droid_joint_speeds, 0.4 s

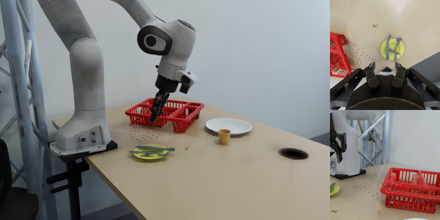R joints -23 -26 -32 -166 -13 124 -36, 159 -192 138, -18 27 -94, -77 -64 -4, 64. Camera -446 -1062 480, 57 77 -29, 80 -60 0

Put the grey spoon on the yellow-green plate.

[0.00, 0.00, -0.01, 0.00, 0.01, 0.00, -0.01, 0.00]
